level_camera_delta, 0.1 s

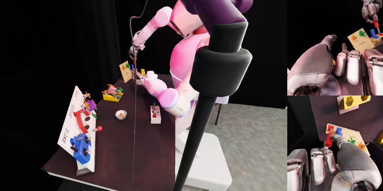R -97 416 1315, 22 96 15, 58 0 -82, 17, tips -49 -76 197, -46 -102 197, -28 -75 101, -8 -76 93, 11 -84 84. L -79 397 948, -42 -51 75, -16 86 49, 34, tips -49 74 196, -47 116 195, -28 79 96, -7 80 91, 13 87 82. Camera 597, 0 55 83, 100 0 0

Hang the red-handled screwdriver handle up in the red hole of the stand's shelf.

R501503501501500500492i500500500m500500500 L500500500500500500503t500501500i500499500
